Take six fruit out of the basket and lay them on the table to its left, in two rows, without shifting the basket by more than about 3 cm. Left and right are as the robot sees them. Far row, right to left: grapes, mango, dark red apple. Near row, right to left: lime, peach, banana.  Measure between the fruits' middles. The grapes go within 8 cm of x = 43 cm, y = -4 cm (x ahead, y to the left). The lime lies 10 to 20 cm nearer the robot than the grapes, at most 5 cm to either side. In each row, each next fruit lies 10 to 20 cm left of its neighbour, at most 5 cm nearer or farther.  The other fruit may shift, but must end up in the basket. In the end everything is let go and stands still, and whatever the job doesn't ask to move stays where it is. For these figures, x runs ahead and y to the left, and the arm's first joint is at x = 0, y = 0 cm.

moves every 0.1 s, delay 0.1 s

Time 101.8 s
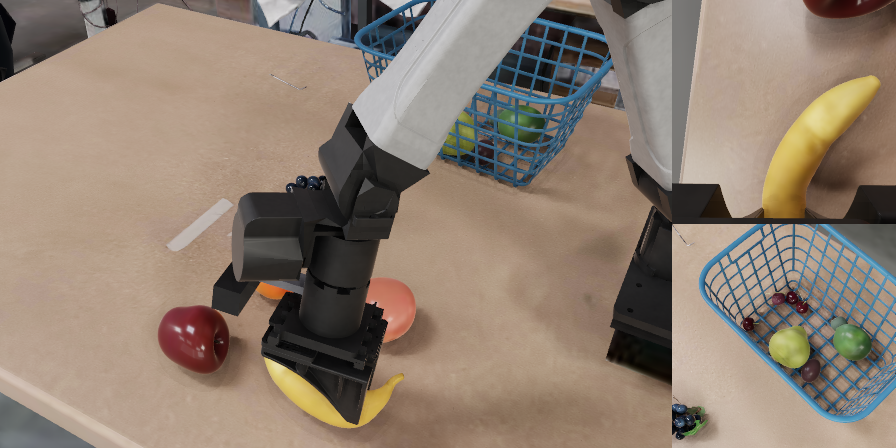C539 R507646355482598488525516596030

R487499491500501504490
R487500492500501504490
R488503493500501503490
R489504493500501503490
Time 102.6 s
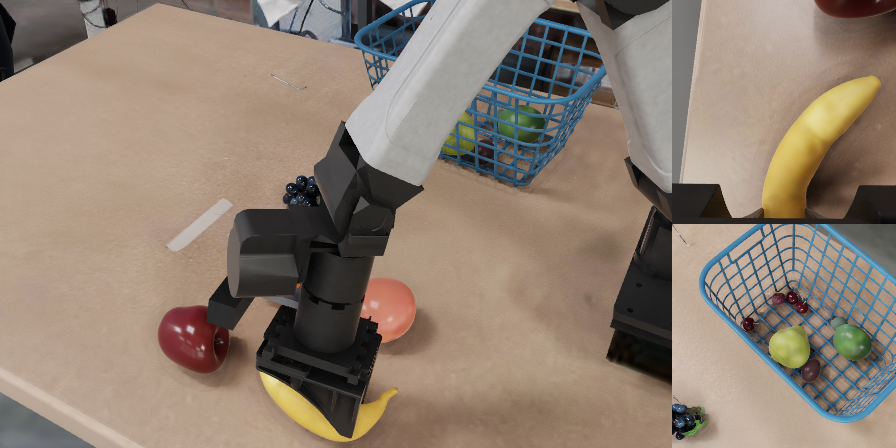C539 R506649354481597488525517595030

R491498494
R492498494
R493498494500500502528
R496498497500501502528
R498498499500501501527
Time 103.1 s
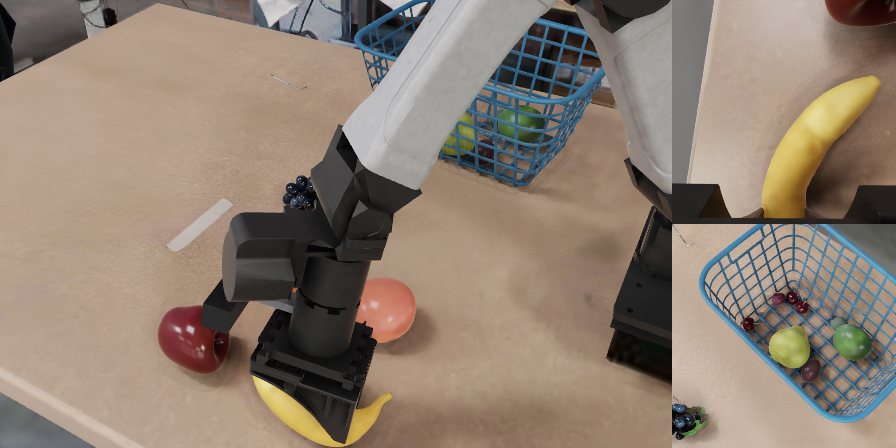C539 R504649352479597487524518595051

R499498501501501500507
R500498501
R500498501
R502499501
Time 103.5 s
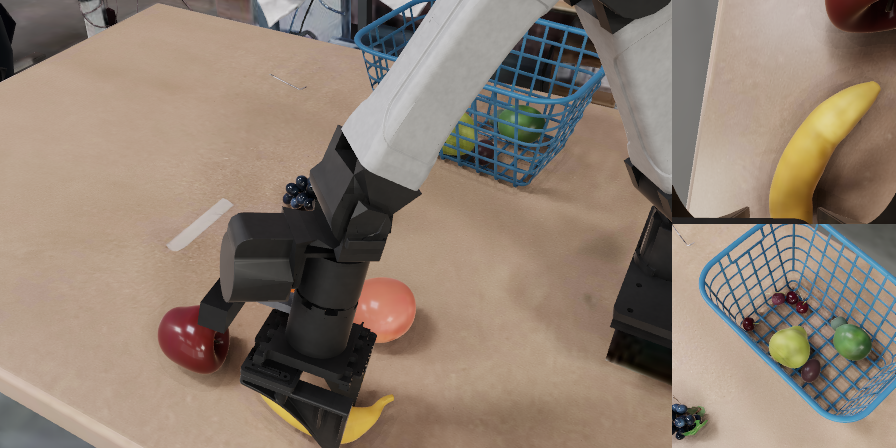C539 R503649352478597488525517595058

R503499501
R503500501
R503500501
R501499500
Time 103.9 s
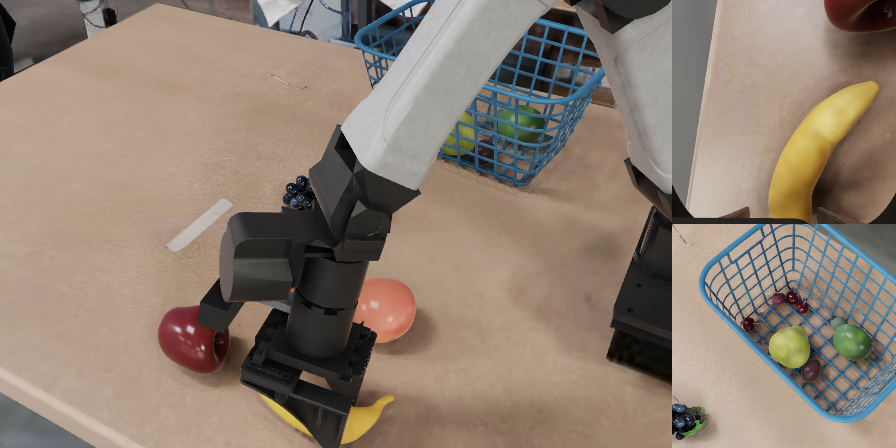C539 R504649352479597488525517595058

hold
hold
hold
hold
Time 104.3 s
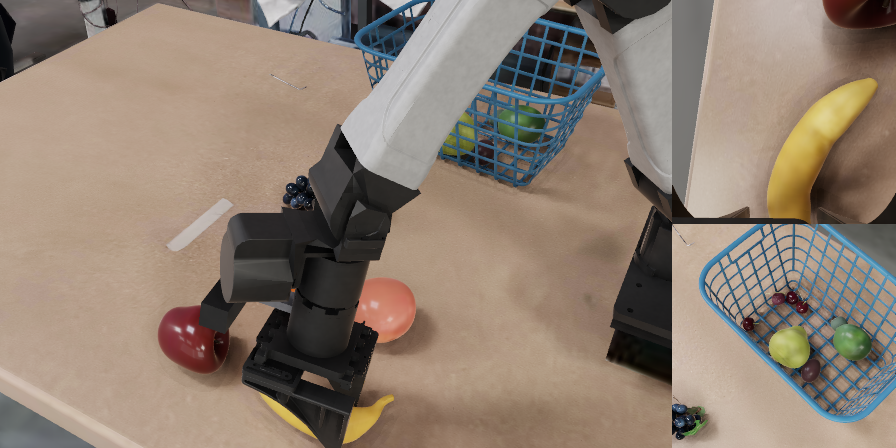C539 R504649353480597489525516595058

R504486506500500501514
R510473512500499501514
R519459527501499501509
R526450539
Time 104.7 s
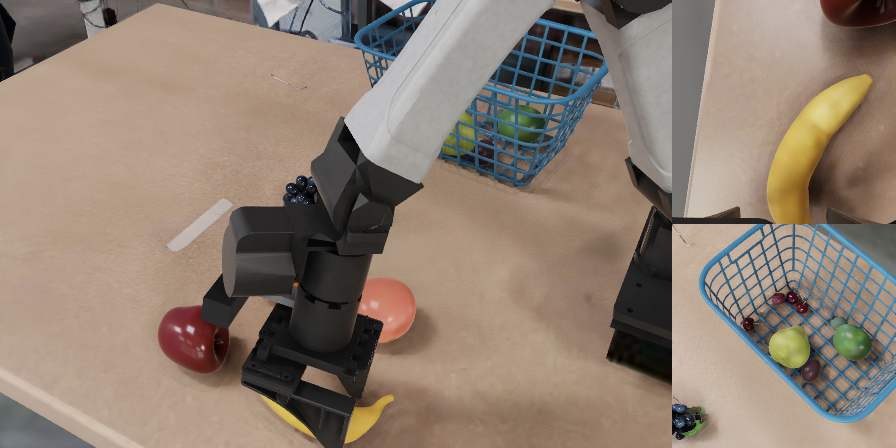C539 R505645353480597489525516595074

R532453552502498500500
R537460557503497498500
R539471551504496496500
R538479543503495495500
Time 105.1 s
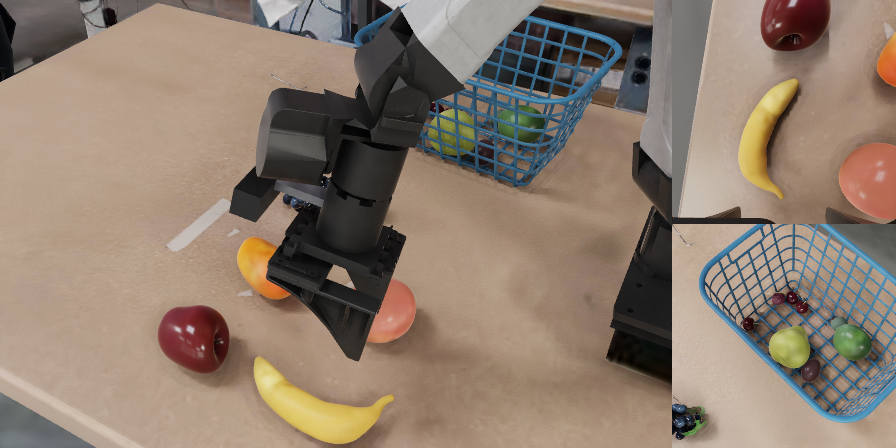C539 R510629369474596491526516595073

R535482537502494496500
R528489525501495496500
R527488525501495497500
R527487527501495497500
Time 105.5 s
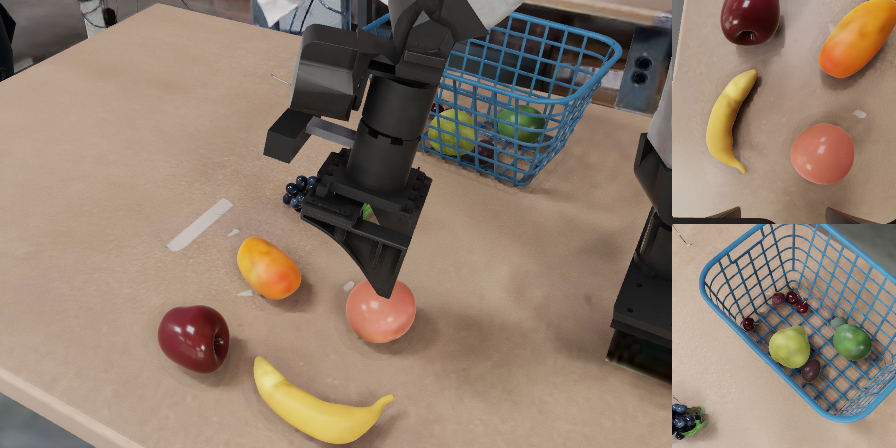C539 R517622381476597494524512596073

R530484533501495498500
R525488526500496498500
R526489525500495498500
R527489525500495497500
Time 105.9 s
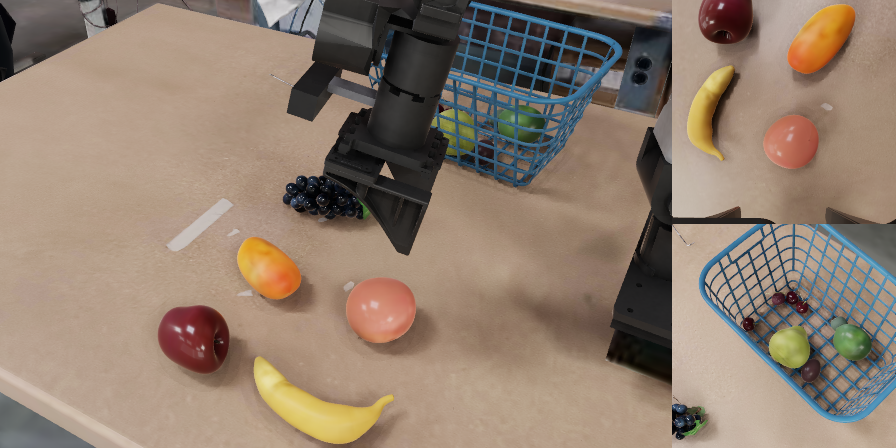C539 R522616391476597496524510597073

R529486531500495498500
R523488524500496499500
R521487524501495499500
R520485526501494500500
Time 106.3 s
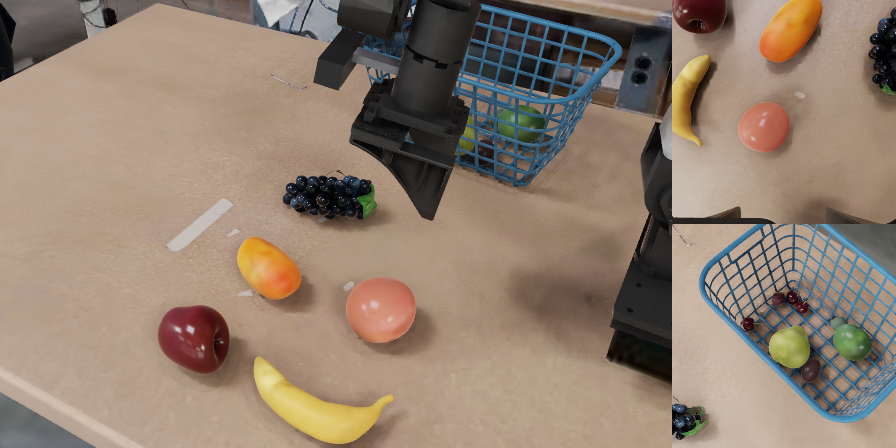C539 R528613399478598497524508597073

R522481532501495500500
R516483526501496502500
R516484525501495502500
R518485526501494501500
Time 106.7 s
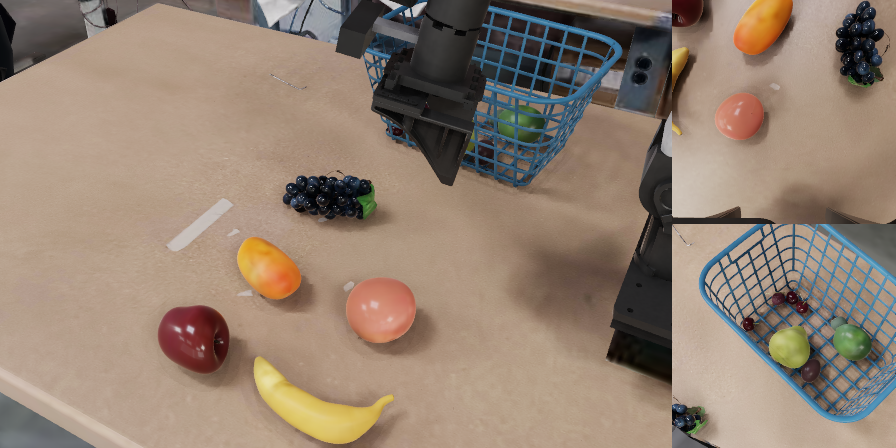C539 R534609410479598498523507597073

R521483532501494501500
R516485526502495502500
R515486525502494502500
R517486526501493501500
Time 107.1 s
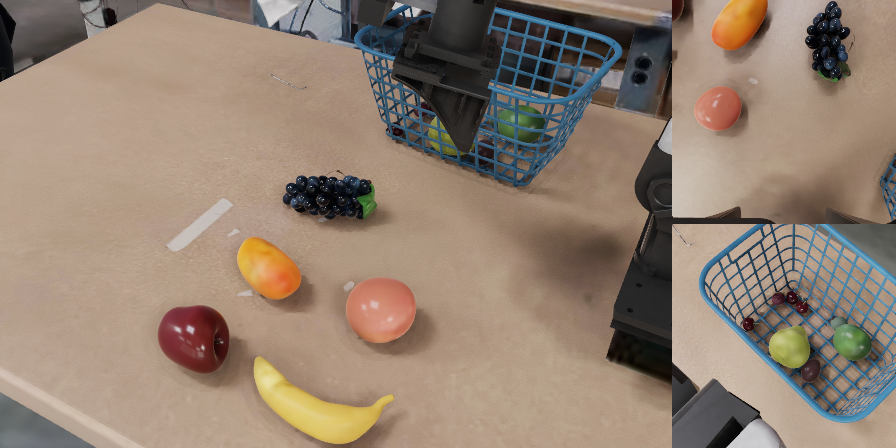C539 R539605419480598499522505597073

R520484533502494501500
R516488527502495501500
R516492525501494500500
R518495526500494499500
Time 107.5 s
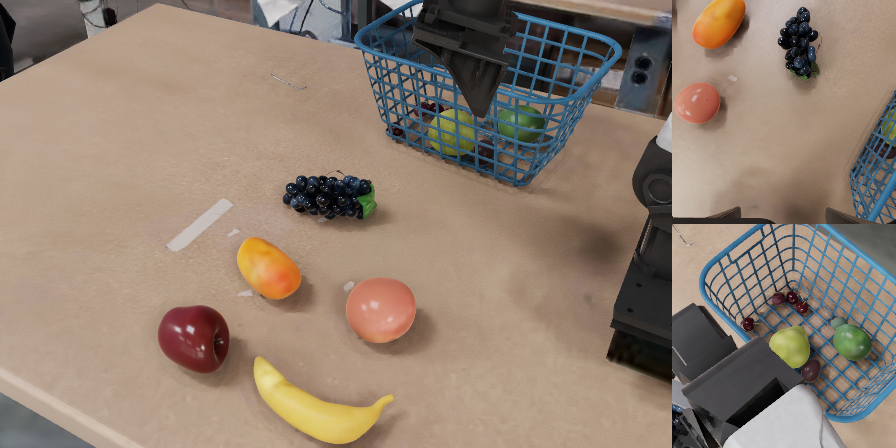C539 R544600429478598503520502598073

R520493534500495500500
R516494527501496500500
R515495527501494501500
R516496528501493500500
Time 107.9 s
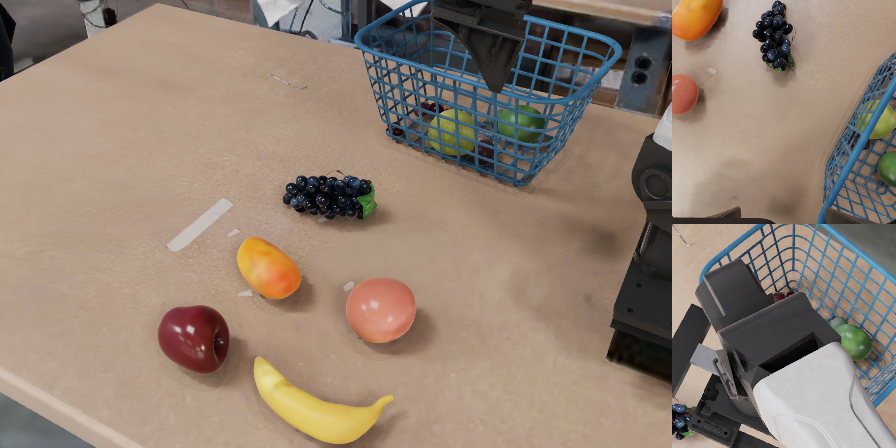C539 R549597438479598504520500598073

R519495535501494500500
R516497528502496500500
R515499528502495501500
R516502529502494500500
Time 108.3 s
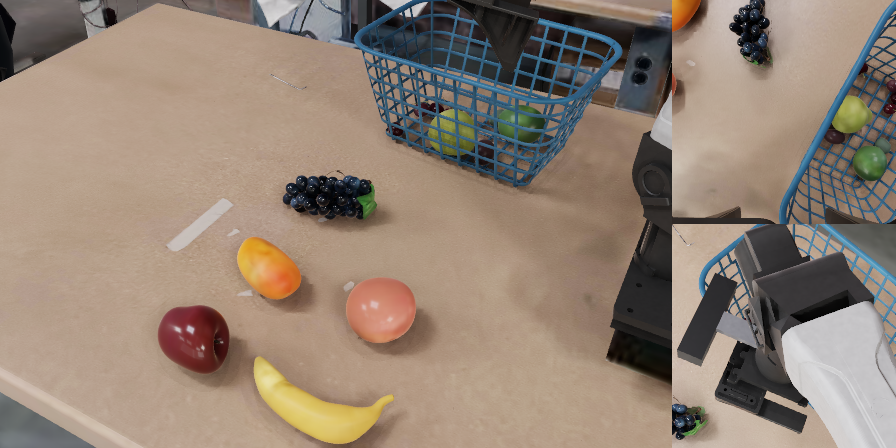C539 R554596448479598506518498598073

R519502538503494501500
R515503530503496501500
R514506530504495501500
R513509533505494501500
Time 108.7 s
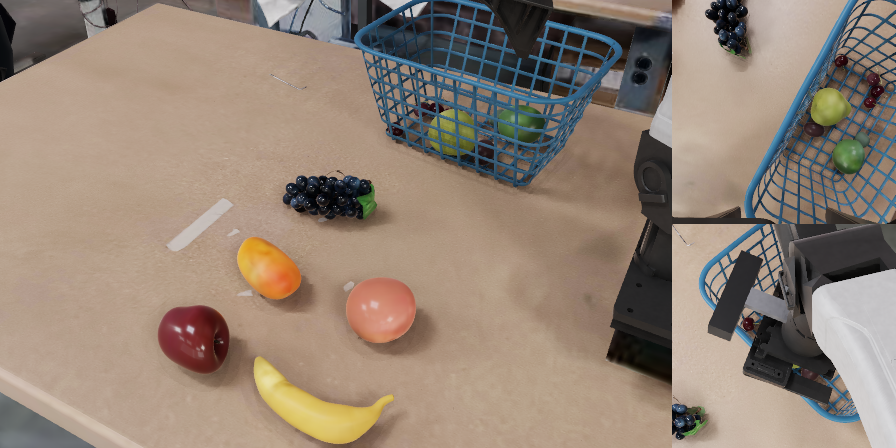C539 R560596458480598507516496599073

R514512542506494501500
R512510536506496501500
R511514536508496501500
R511518535509495501500
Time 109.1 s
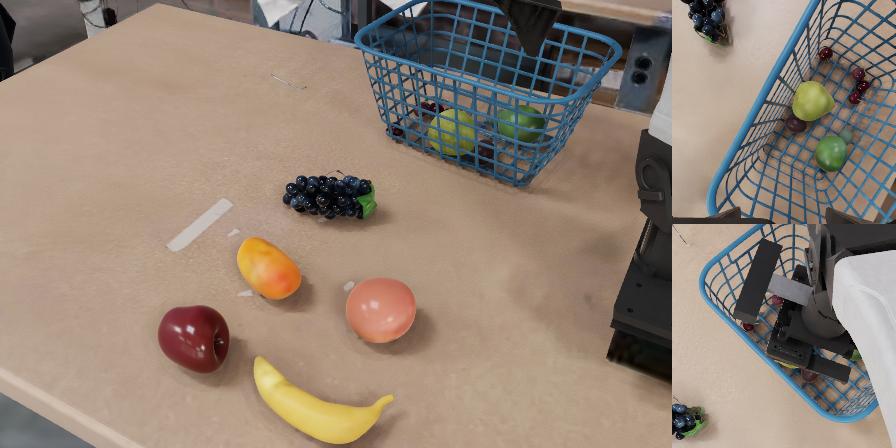C539 R564600467480597509513493599073

R515524540510495501500
R514522532507496501500
R514529527507495500500
R513534524508494499500
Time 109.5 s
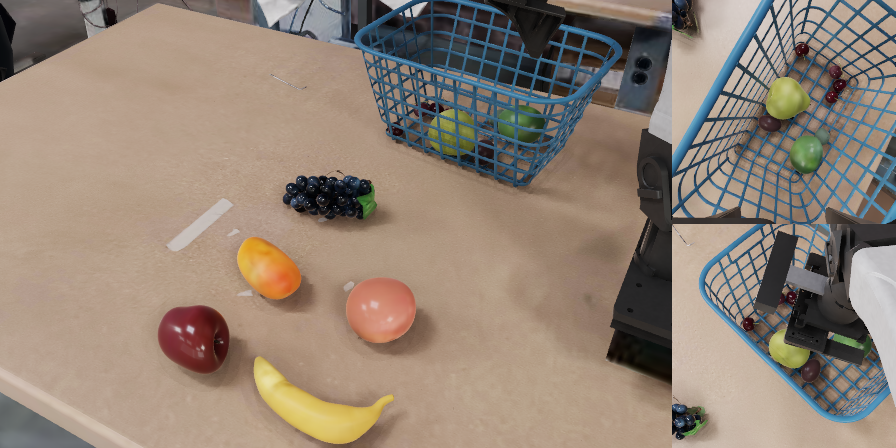C539 R568605477479596516510486598073

R513539524509494499500
R512534521507495499500
R510529520508496500500
R507524518508496500500
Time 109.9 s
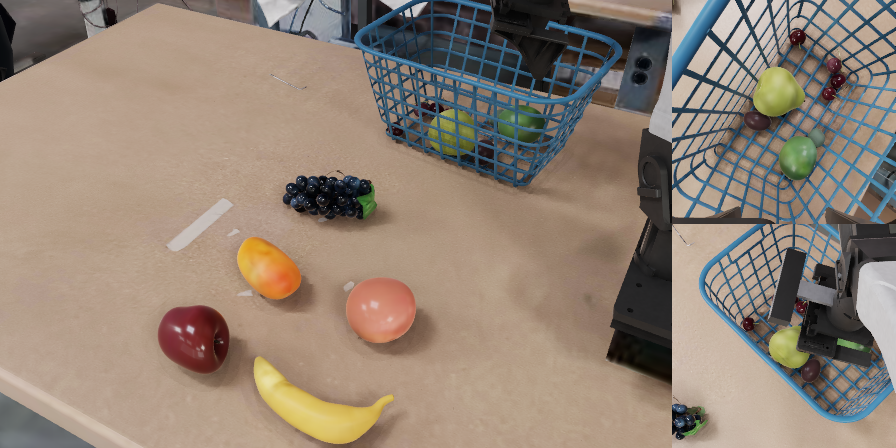C539 R571614480479596519506482598073

R507523515507497500500
R507522512506497499500
R507520510505498499500
R506518507504498499500
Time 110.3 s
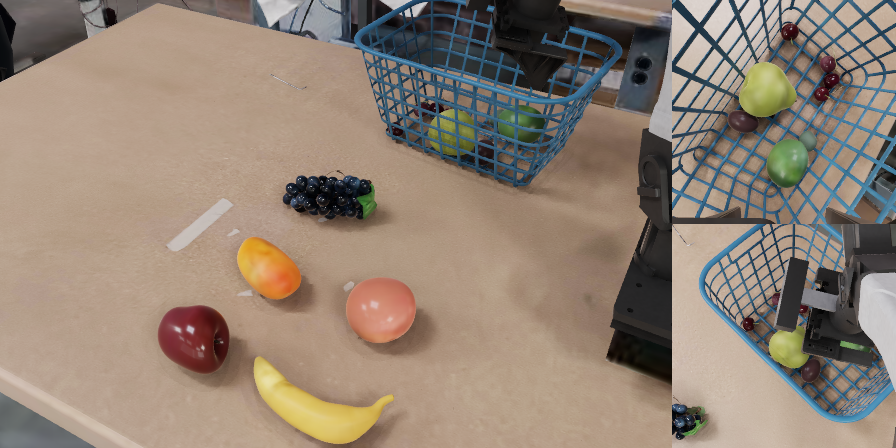C539 R572619483478595524503476597073

R506517507503498500500
R506517506503499500500
R507517504
R507517503502499499500
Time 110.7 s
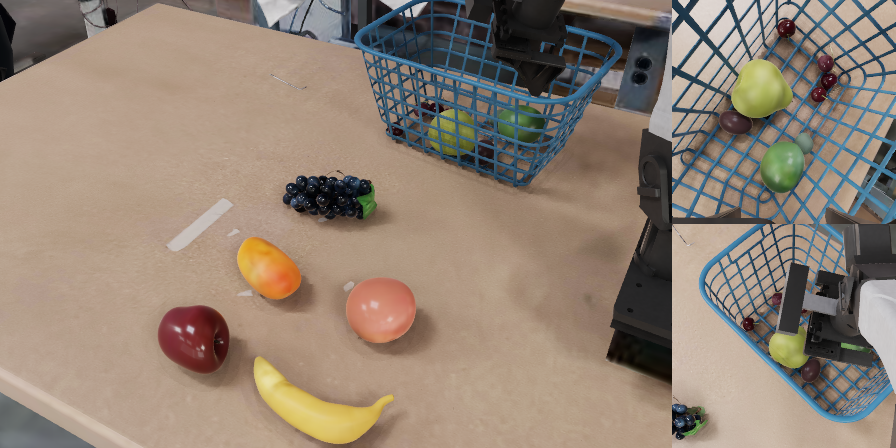C539 R572622485478594527502473596073

R506514502
R505511501
R505509500
R506509500
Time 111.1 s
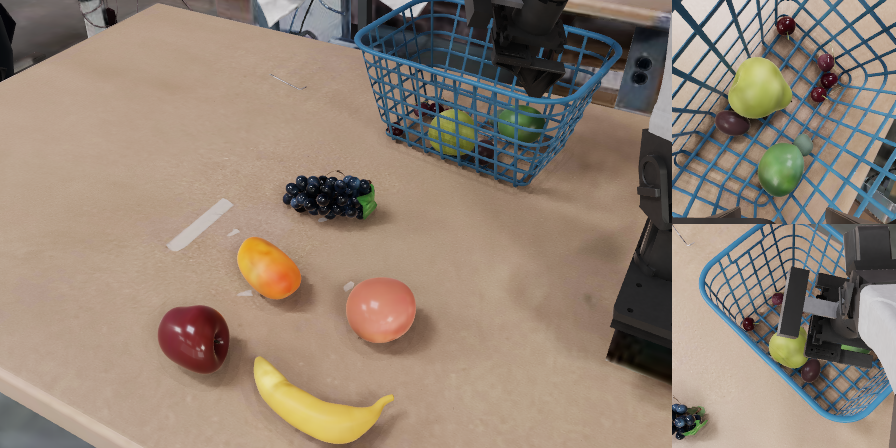C539 R572624486478593528502472596073

R506509499
R506509498
R505508498
R503505499
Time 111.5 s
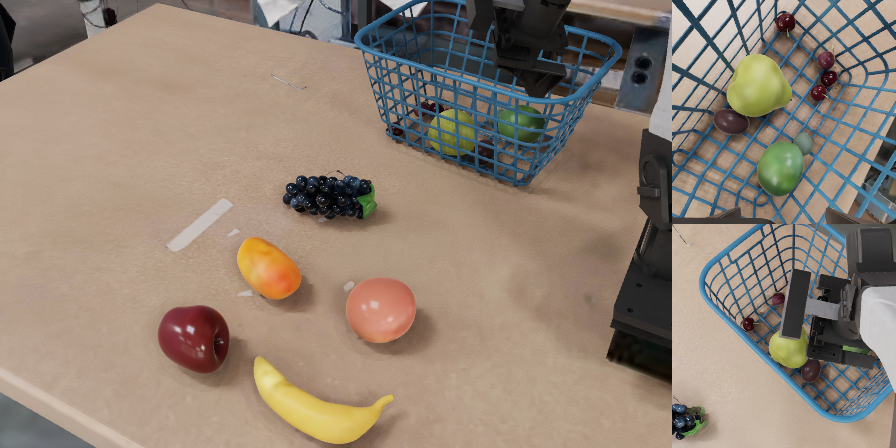C539 R573625485478594528501472596073

R501502501
hold
hold
hold
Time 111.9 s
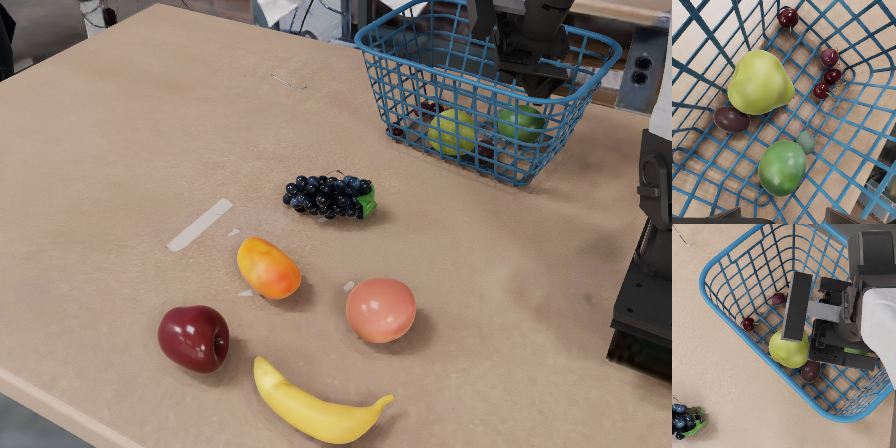C539 R573626486478593528501471596073

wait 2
R499506501499498499500
R499512503499496497500
R498520506499493494500
R497524509500491492500
R495526512501492493500
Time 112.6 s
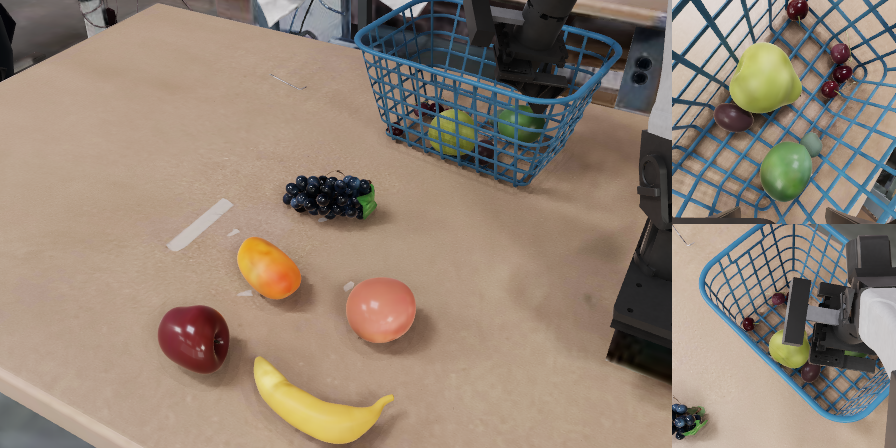C539 R575632486481595524496474597073

R493524513502493495500
R492516513503494497500
R491512513503496498500
R491509513504497499500
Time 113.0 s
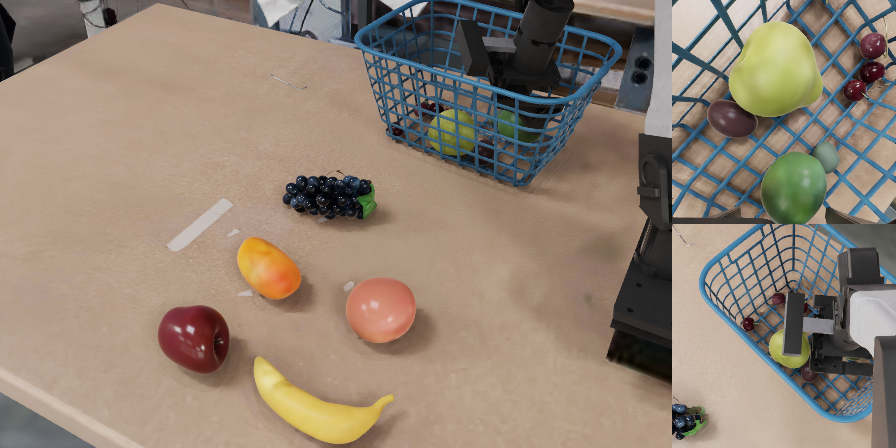C539 R575640488484596522490476597073

R491509512503498500500
R491504510503498500500
R492503509503498500500
R491503508
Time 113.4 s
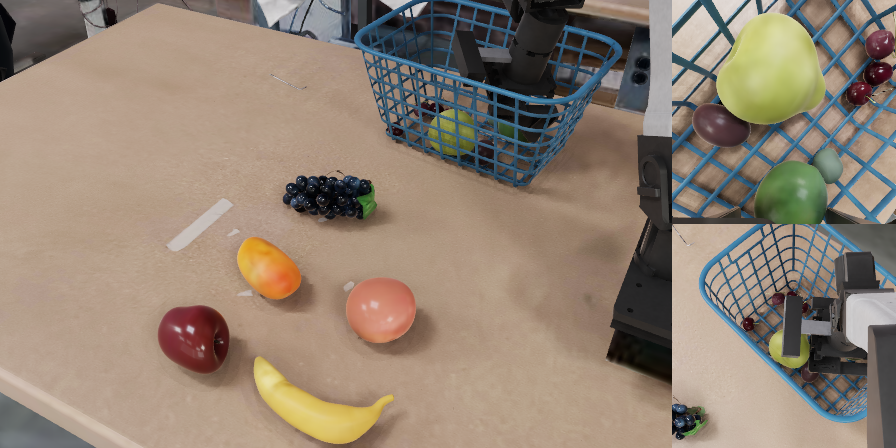C539 R574644489485596524490475596073

R491505508
R491504507
R492504507
R492503508
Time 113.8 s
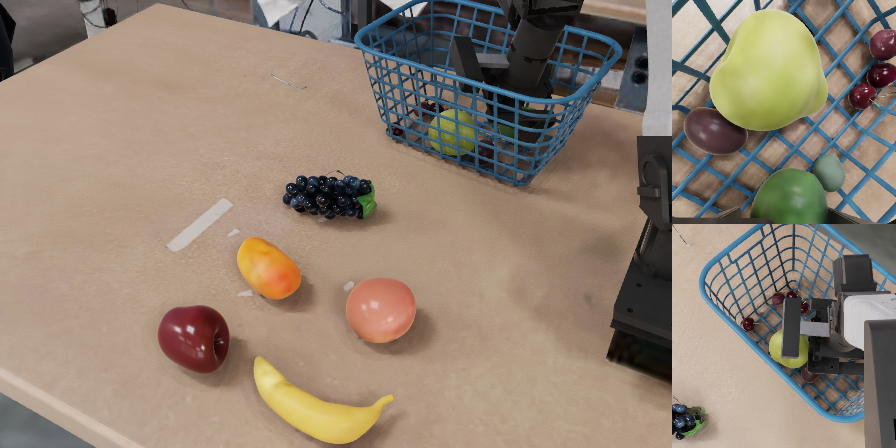C539 R574646490485596524489474596073

R492502507
R492499507
R492496507
R492495507
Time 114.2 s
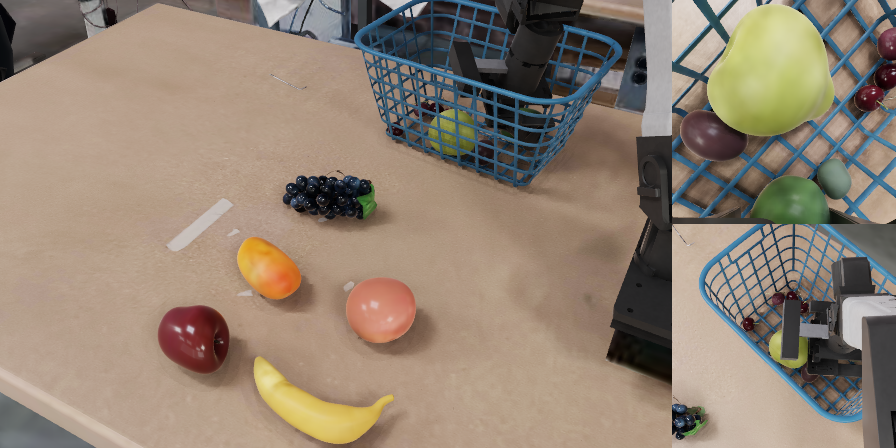C539 R574648490485596523489475596073

R492495507
R492495507
R493496507502499501460
R496497505501500501460
R499499503500500500460
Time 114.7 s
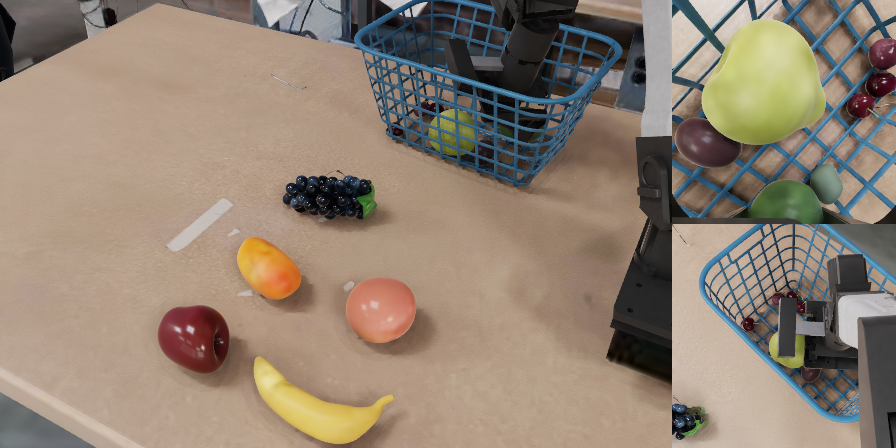C539 R571647491484596525488473596058

R500499501500501500460
R501499501500501500460
R501499500500501500460
hold
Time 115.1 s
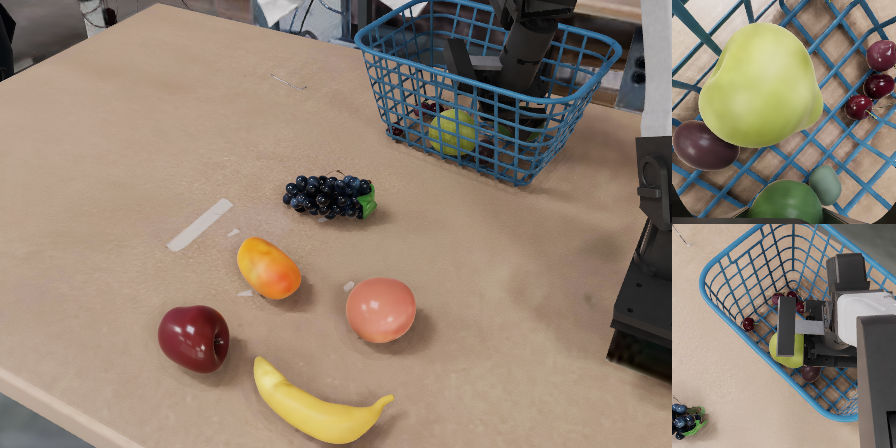C539 R571647492484596525488473596058

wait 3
R501489499
R502479498
R501459497499501501490
R499440498499502502490
R494423498499504504490
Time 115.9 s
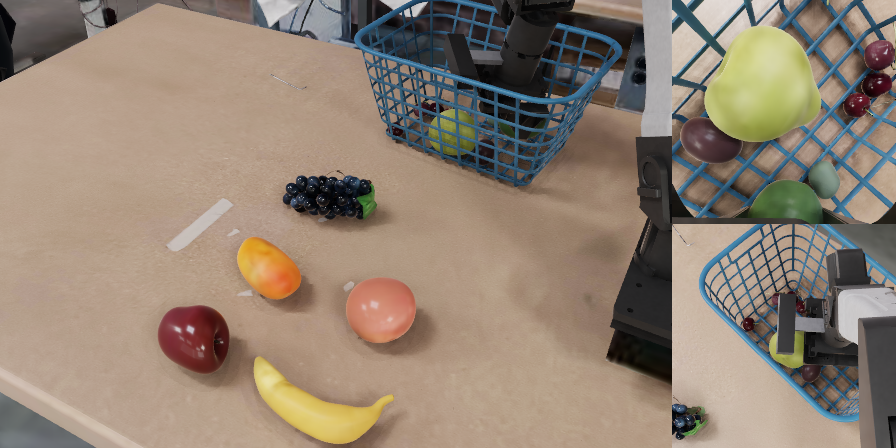C539 R572643491485596523488475596058

R491417496498505505490
R489423481495505506490
R487432466492505506490
R481445446490504506490
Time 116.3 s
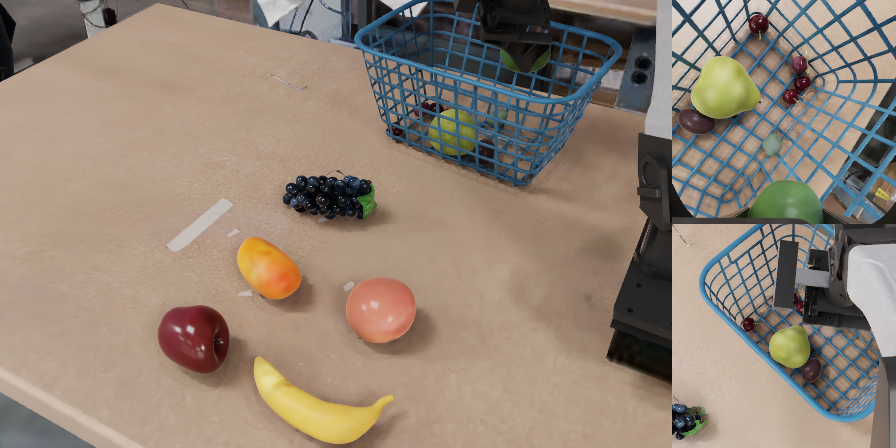C539 R569614495482594529495470595058

R475452436490503506490
R474463436491503505490
R476472441493503505490
R480482445493504504490
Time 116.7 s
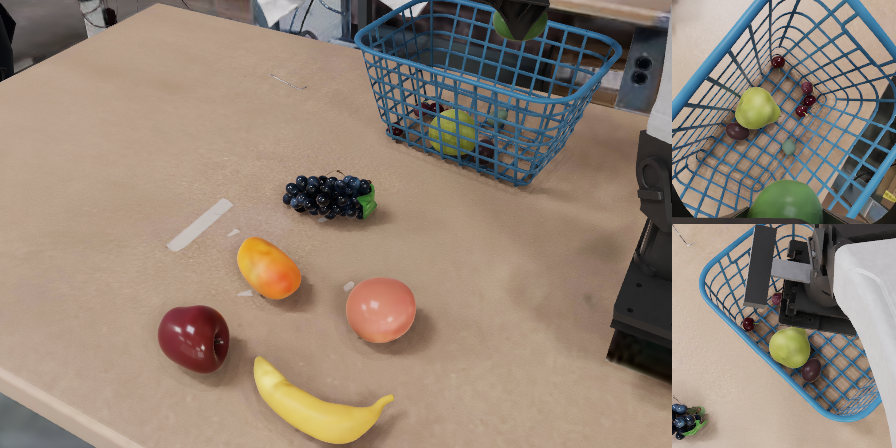C539 R562600483478594527498472596058

R489493456492504503490
R488496457493504503490
R485495457494505503490
R481493451495505504490
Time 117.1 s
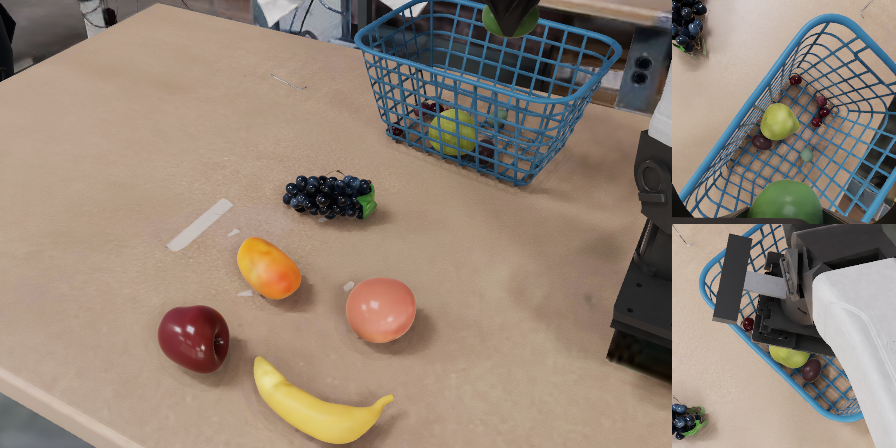C539 R556595472476594524501475597058

R485492461496503503490
R486497461496504504490
R485504460496505503490
R482509454495506503490
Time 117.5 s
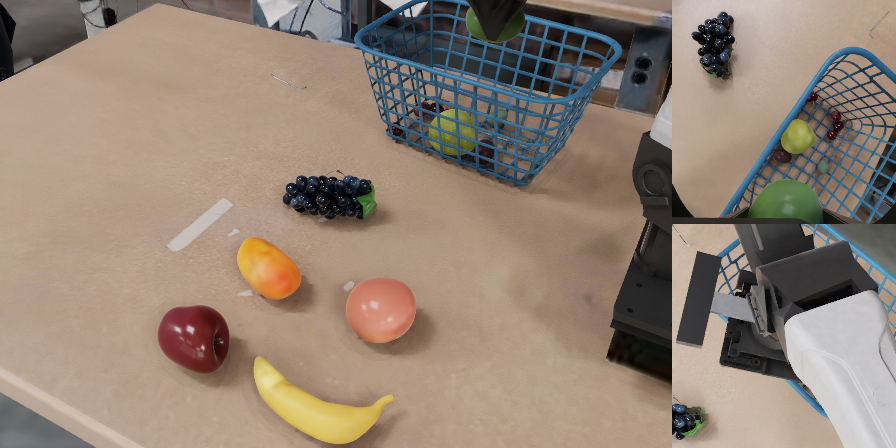C539 R549593462473594523504477597058

R484506465497504503490
R485509470498505504490
R486514472499506505490
R483521467499506504490
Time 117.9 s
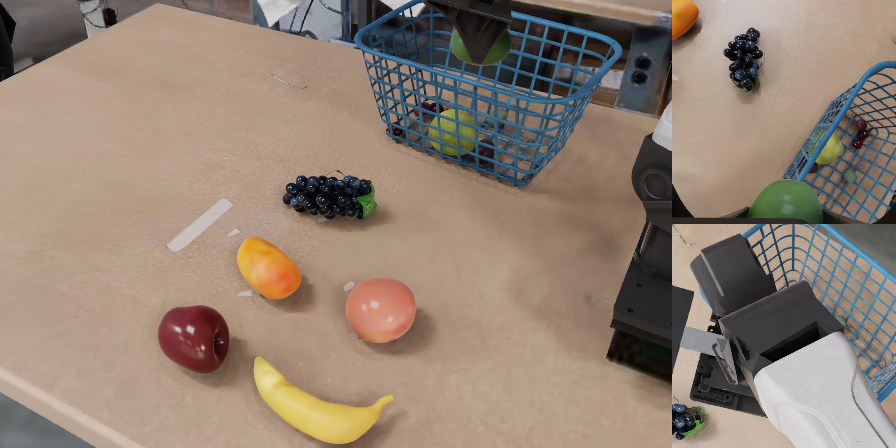C539 R544595450472594520506481598058

R485516473499504504490
R485518478500505505490
R486523481501506506490
R485530477501506505490
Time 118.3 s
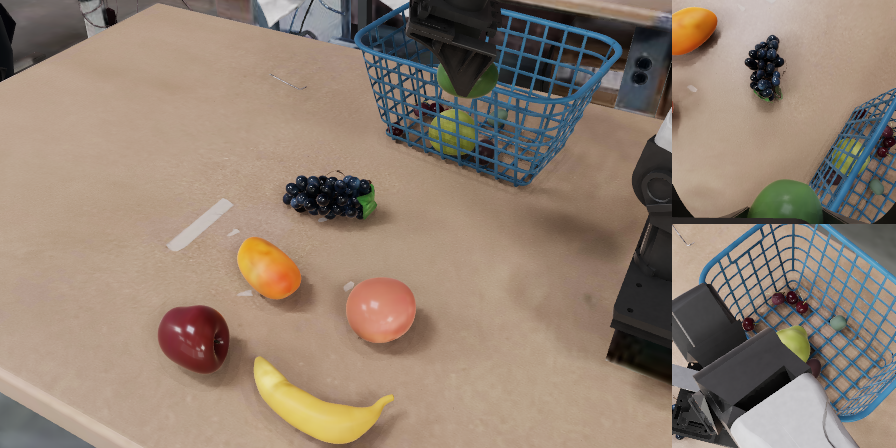C539 R539603441470594519510483598058

R487523481500504504490
R486524485501504505490
R486527488501505506490
R487537485501505505490
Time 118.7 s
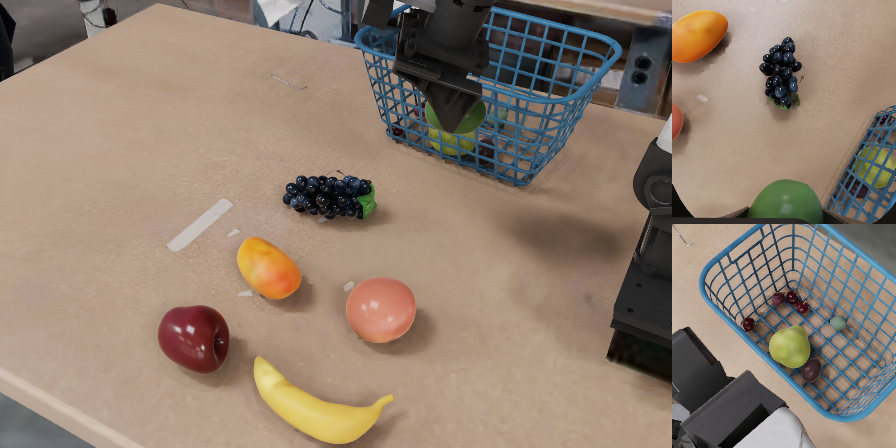C539 R535611435469593519513484598058

R490529486500503504490
R489531489500503504490
R488534491500504504490
R488542488500503504490
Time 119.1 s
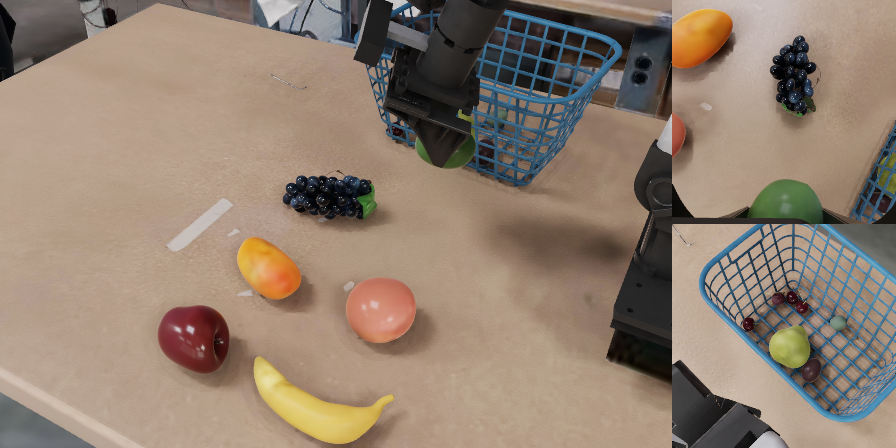C539 R532620431467592519515485598058

R493534488499502503490
R493534490500503503490
R491531494501503504490
R490534493501502504490
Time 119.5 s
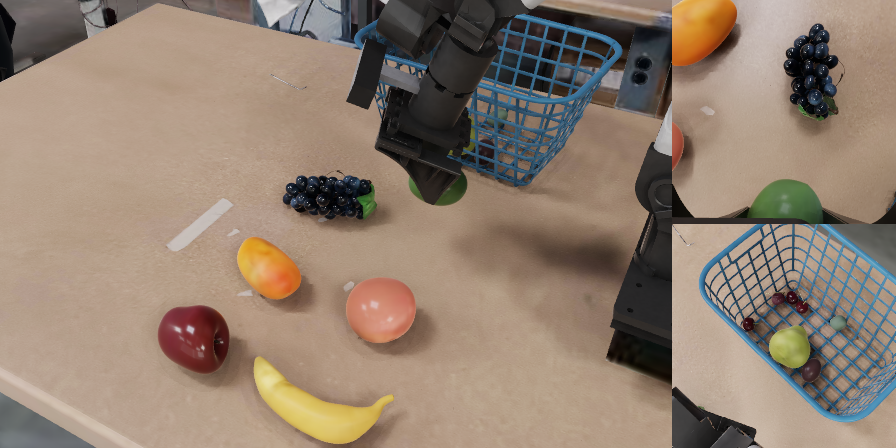C539 R530630427467593518517487598058

R495527493500501503490
R496521496501502503490
R495517498501501504490
R496518497501501503490
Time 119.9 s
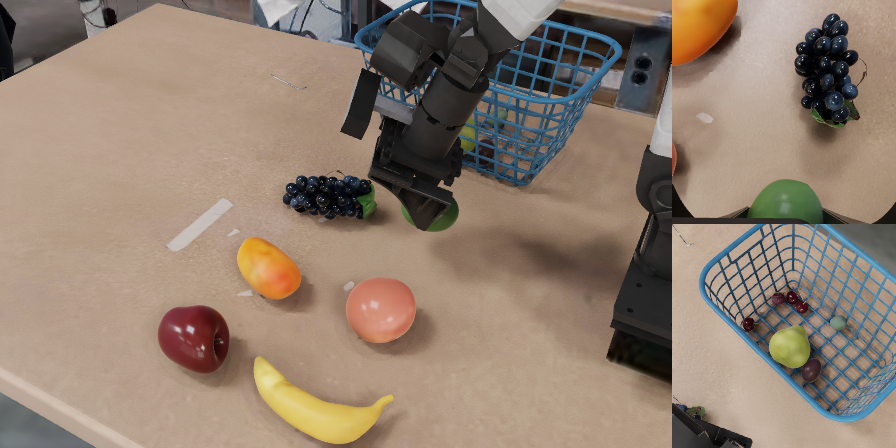C539 R528639426465592519518487597058

R500519495
R502516494
R502511495
R503510495
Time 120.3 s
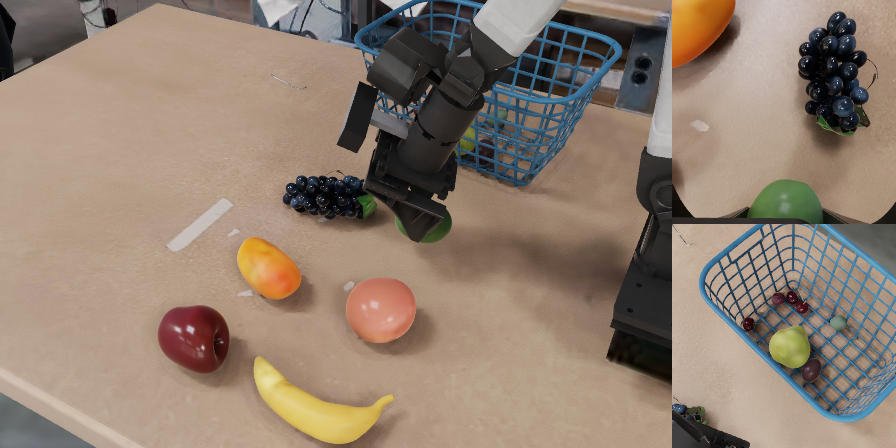C539 R527643425464591520519487597058

R503511495
R505514494
R506515494
R506511494
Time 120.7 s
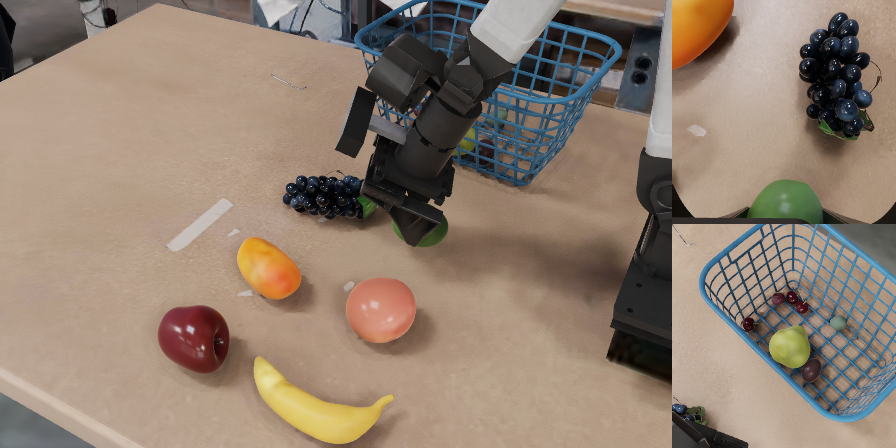C539 R527645425464591520519486597058

R506508495
R505505495
R506505495
R507505494
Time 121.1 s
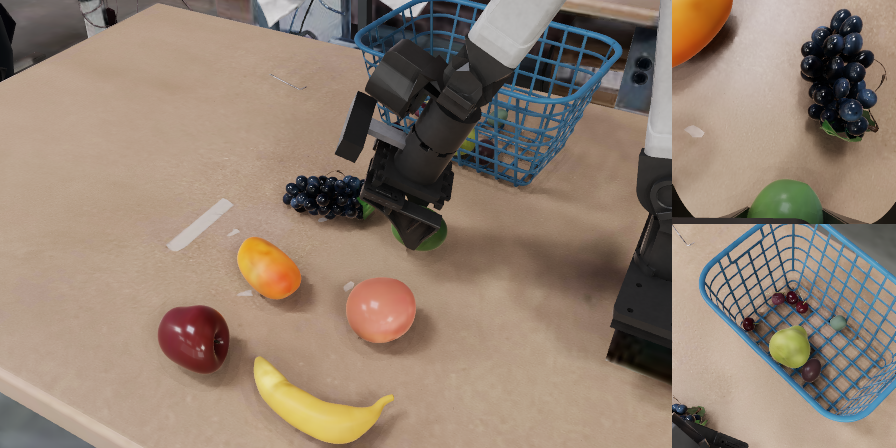C539 R526646426463591520519486597058

R507505494
R506505494498500499516
R503502497499500499516
R501501499500500500516
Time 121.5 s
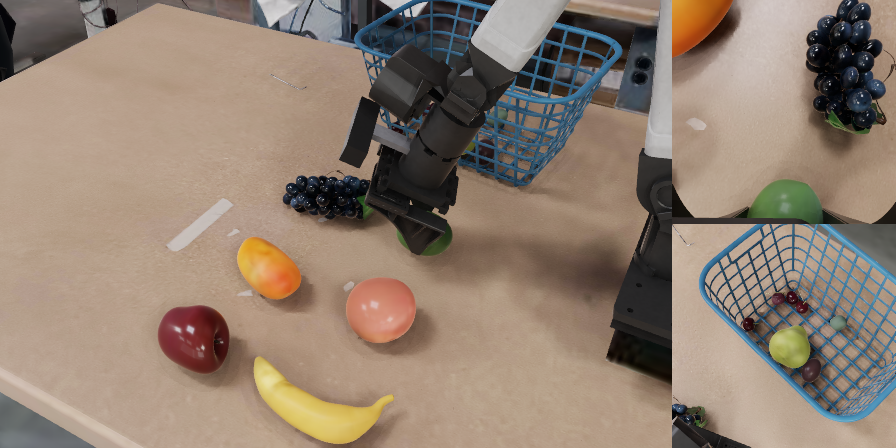C539 R528647424465591519519487597073

R500500499
hold
hold
hold
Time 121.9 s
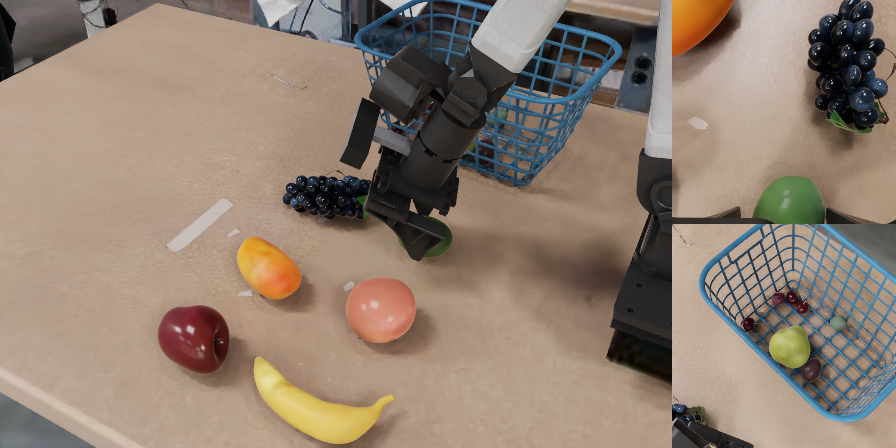C539 R528647424464591519519487597074

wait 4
R504489498
R508478496
R513462493
R516451491
R518450490
R519452489497500496500
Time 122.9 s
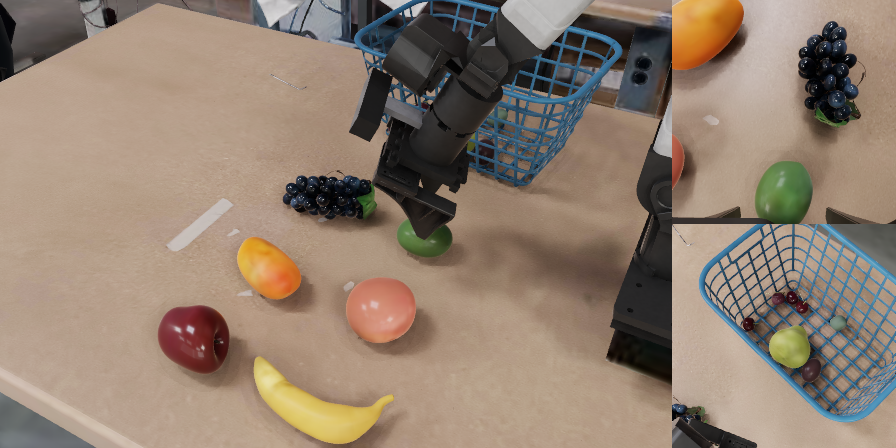C539 R530634423460589522520485597074

R515457491497500495500
R513461493497500495500
R511475494497500495500
R510487494497500495500
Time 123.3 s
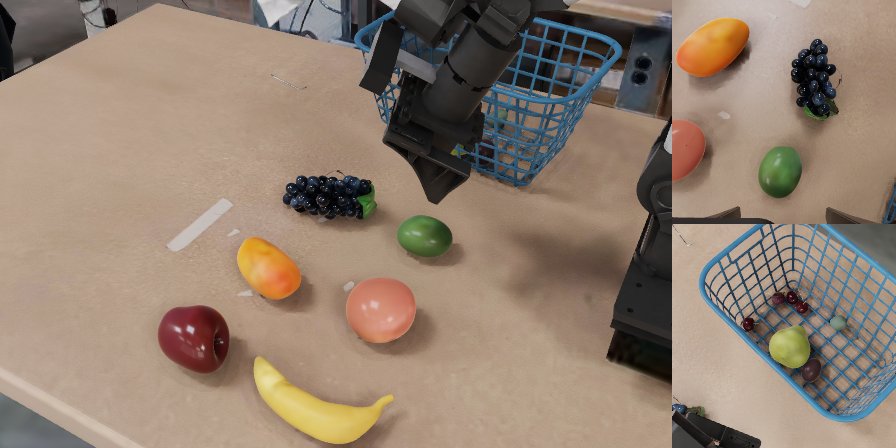C539 R532622422461590521520486597074

R509495495498500496500
R506496496498500498500
R502495499
R501494499
